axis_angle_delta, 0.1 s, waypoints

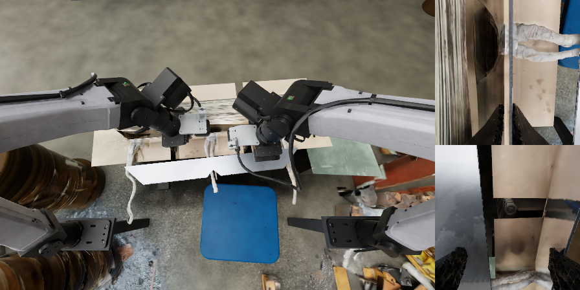R 246 -121 568, 14 1 -99, 99 9 14, 76. L 275 95 562, 11 -30 -95, -99 -7 -10, 11. Camera 57 3 1065, 35 0 -94, -1 -100 0

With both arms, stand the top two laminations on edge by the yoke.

right position: 0.0 0.0 0.0; rotation: -0.77 0.50 -0.39 0.4; gripper: 7.6
left position: -1.0 3.0 8.0; rotation: 0.09 -0.98 0.19 0.8; gripper: 1.0
